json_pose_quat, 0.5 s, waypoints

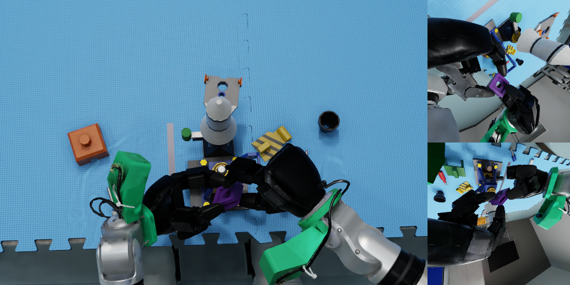R 264 -17 181, 15 66 -74, 57 55 61, 25, tips -3 67 134, -3 98 132, -43 38 56. L 258 5 169, -18 -96 21, -81 26 53, 39, tips 9 -63 134, 7 -107 135, -37 -38 67. Camera 79 29 1040, 29 -2 -96, -7 -100 0
{"right": {"position": [0.264, -0.017, 0.181], "rotation": [0.041, -0.310, -0.879, -0.360], "gripper": 0.025, "thumb": [-0.003, 0.067, 0.134], "index": [-0.003, 0.098, 0.132], "middle": [-0.043, 0.038, 0.056]}, "left": {"position": [0.258, 0.005, 0.169], "rotation": [0.713, 0.522, -0.351, 0.308], "gripper": 0.039, "thumb": [0.009, -0.063, 0.134], "index": [0.007, -0.107, 0.135], "middle": [-0.037, -0.038, 0.067]}}

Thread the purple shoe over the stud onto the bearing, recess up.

{"right": {"position": [0.259, -0.037, 0.206], "rotation": [0.044, -0.309, -0.878, -0.363], "gripper": 0.032, "thumb": [-0.002, 0.067, 0.134]}, "left": {"rotation": [0.714, 0.523, -0.351, 0.307], "gripper": 0.000, "index": [0.007, -0.107, 0.136]}}
